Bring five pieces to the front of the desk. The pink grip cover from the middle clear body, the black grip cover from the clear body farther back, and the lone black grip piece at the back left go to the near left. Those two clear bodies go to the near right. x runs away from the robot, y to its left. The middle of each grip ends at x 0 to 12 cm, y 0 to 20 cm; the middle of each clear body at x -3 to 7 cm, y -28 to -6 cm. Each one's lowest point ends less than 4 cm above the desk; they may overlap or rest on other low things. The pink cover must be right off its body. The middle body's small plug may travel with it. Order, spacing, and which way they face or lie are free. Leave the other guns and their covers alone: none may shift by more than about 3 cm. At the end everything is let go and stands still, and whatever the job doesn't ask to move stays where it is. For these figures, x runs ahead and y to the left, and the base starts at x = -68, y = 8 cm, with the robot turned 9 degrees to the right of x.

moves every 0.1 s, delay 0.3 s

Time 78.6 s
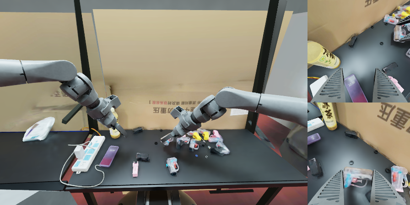C527 R521630389458582538567500574082e613551300 L454616384524590535580502440092e389505294 E500527

R519499485500490499490 L508508511502490500500
R521500477501485500490 L509509516502485500500
R518500485501490500490 L509508511501490499500
R518500484500490500490 L509507512502489499500
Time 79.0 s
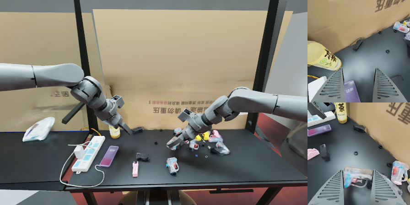C527 R527630381452582530554501584082e619547293 L457618390518589542589503455092e392507298 E500527

R521501476500485500490 L509509516503485500500
R518501485500490499490 L509508510501490500500
R519500485501490499490 L510508510501489499500
R522501477501485500490 L510508516503485499500
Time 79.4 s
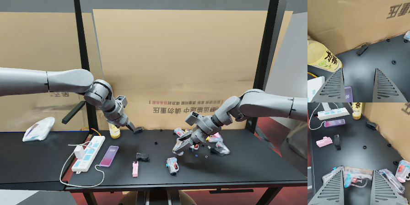C527 R534630371446582520536501593082e624545287 L460620396510587548596504473092e395509304 E500527

R518501484500490500490 L510507511502490499500
R517507486500491500490 L510508511501489499500
R520514479500487499490 L510508518502483500500e530503523
R515525485500492499490 L514510519503482499500e539498527
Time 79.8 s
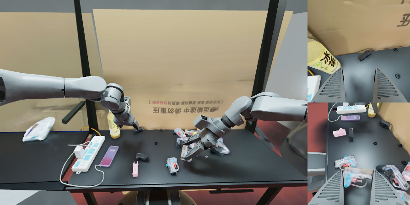C527 R541630363444582511519500598082e627543281 L464623401502586552599504490092e402512311 E500527

R506529495e497514498 L515504520504485499500
R502523498e497513500 L512499516503490500500
R501519496 L510502513503490500500e535489515
R501513500 L509502514503489500500
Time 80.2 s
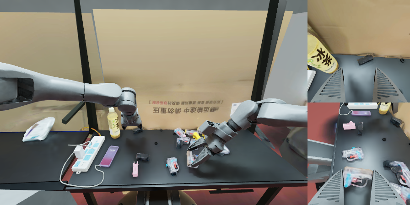C527 R546636358443582504507499600082e628544278 L467627407491584553599503512092e413513318 E500527

R501511502 L512497516503491499500
R501510501 L507500510502493500500
R502507500 L504502507501494500500e524495506
R502504500 L505501507501495500500
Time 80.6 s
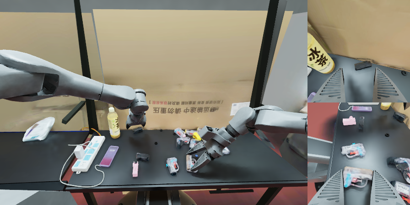C527 R546642357443582504507500600082e627548278 L471628413483582554596501529092e428511324 E500527

R502503500 L506498509502496500500
R502503500 L504502505501496500500
R502503500 L504504504501495499500e523494503
R501503500 L504503504501495499500e525493502
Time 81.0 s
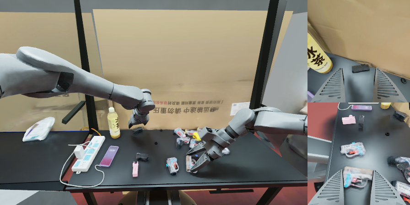C527 R546643357443582504507500600082e627548279 L472629416479581554594501535092e435510326 E500527

R501502500 L507494508
R501502500500500500519 L503497504
R501502500500500500519
R502502500500500499517
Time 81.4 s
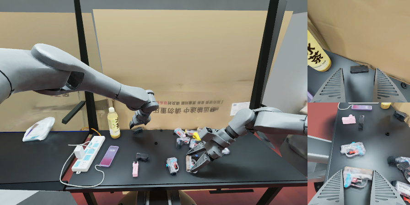C527 R546643357443582504506500600082e627548279 L473630417476581553591500541092e442509327 E500527

hold
hold
hold
hold
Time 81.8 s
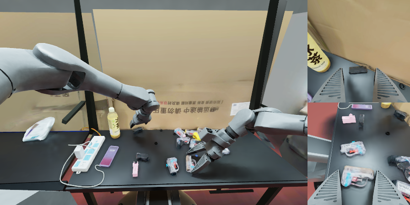C527 R547644357443582504506500600099e627548278 L473630418476581554591500541092e443509327 E500527

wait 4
R500493500 L498509503500499500500
R500485500 L495517506
R500474502 L495524505499498500500
R499464505 L496525505e513516502
R499463508 L499524502
R499465511 L500520502
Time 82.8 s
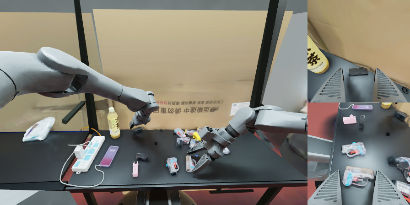C527 R547640357444583503506500600099e627547278 L472633420475581554590499543092e444512328 E500527

R498473510 L500514500
R498479508 L500508498
R498488504 L501503498500501501460
R498494502 L501502499500501501460
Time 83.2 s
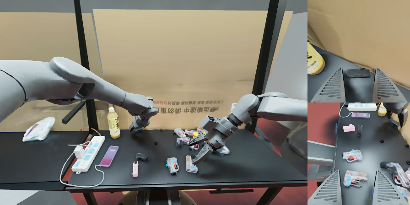C527 R547628359444583504506500600099e628544279 L471641422474581553590499544092e448517328 E500527

R498496501 L501502499500500500460
R498496501 L500501499500500500460
R498497501 L500501499500500500460
R499497501 L500501499499500500460
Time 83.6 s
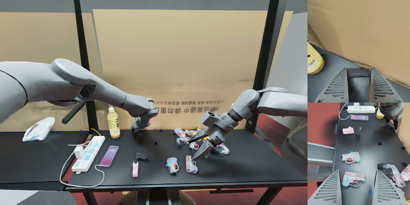C527 R547625361444583504506500600099e628543280 L471642422474581553590500544067e448518328 E500527

R499498500 L500492499
L501483498
L503478497
L503479495
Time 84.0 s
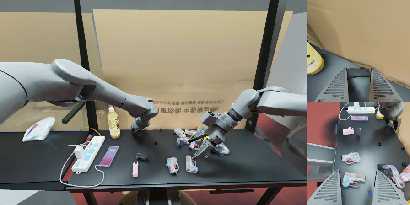C527 R546624361444583504506500600099e628543280 L471642422474581553590500544067e448517328 E500527

L502482496
L502485498
L501488498
L501490498
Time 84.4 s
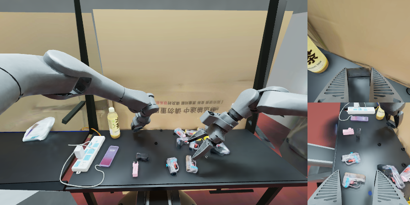C527 R546624361444582504506500600099e628543280 L472635420474581552590501543067e446512328 E500527

L501491499
L501492499e503491499
L501492498e504490499
L504491500
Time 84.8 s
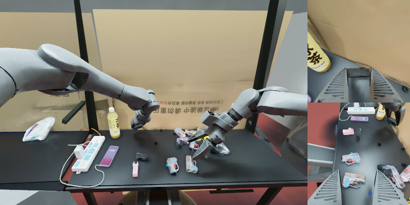C527 R546624361443582504506500600099e628542280 L472631419474581552590500543067e445509327 E500527

L503493500
L501496500
L500498500
hold
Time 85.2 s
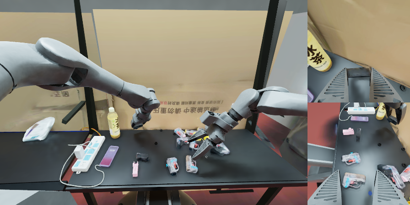C527 R546624361443582504506500600099e628542280 L473629418474581552590500544067e446506327 E500527

hold
L498499495500504500490
L497499490500507500490
L496498485501513500490
L496497481501517500490
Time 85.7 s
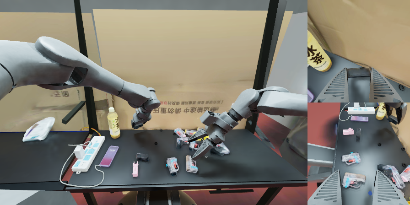C527 R546624361443582504506500600099e628542280 L473628417475581553590500543067e444505327 E500527

L496497478500518500490
L496497477500518499490
L496497476500519499490e474478486
L496496475500519499490e476479485
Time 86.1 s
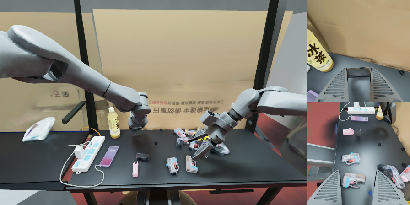C527 R546624361443582504506500600099e628542280 L471629410485581557597501524067e435500324 E500527

L499493477501519500490
L497495477501519500490
L497496476500519499490
L497496476500519499490
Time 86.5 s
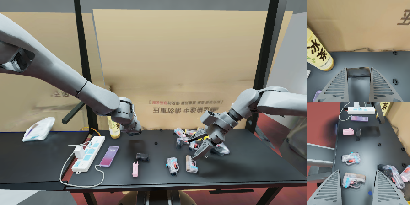C527 R546624361443582504506500600099e628542280 L469629399501581558600501497067e424493319 E500527

L497496476500519500490e466497478
L497496476500519500490e464501476
L494500474500518499490
L495499475500518499490
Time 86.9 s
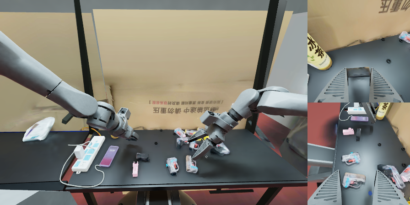C527 R546624361443582504506500600099e628542280 L468629389518581556595501468067e414489312 E500527

L496496476500519500490e471504474
L495496477500519500490e468508471
L492499476500517499490
L492499477500517500490
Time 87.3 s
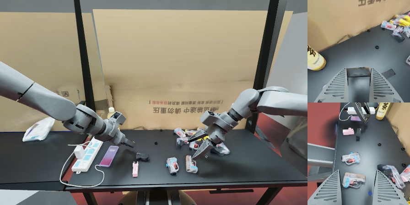C527 R546624361443582504506500600099e628542280 L466629377533581548582501443067e403489303 E500527

L494497479500518500490
L494496479501519500490e479513476
L495502480501518500490e477520476
L493510479500515499490
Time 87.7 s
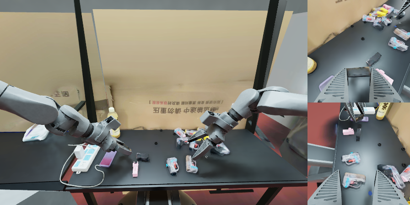C527 R546624361443582504506500600099e628542280 L464630366545581537564500423067e394491294 E500527

L495508487500509499490
L498511496
L499516499e492522496
L499517499e490524495
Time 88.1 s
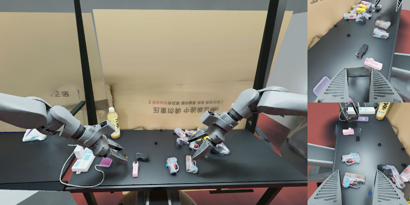C527 R546624361443582504506500600099e628542280 L462631357553581526543501410067e388496288 E500527

L496519493
L497515494
L498510499
L499508501e497510500
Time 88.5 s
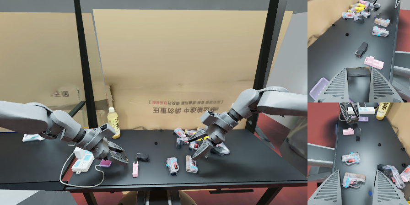C527 R546624361443582504506500600099e628542280 L463636357554580525541501409067e386502287 E500527

L499508501e497511499
L497511496
L497510497
L498506500
